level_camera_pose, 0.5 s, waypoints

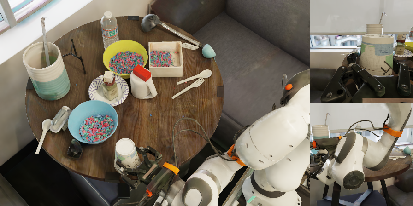R -87 1180 563, -78 -1 62, 62 1 78, 72. Camera 1284, 1 84 54, 100 -1 0
R478795391422499562562501578072

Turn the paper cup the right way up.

R479795391422500563563499578072
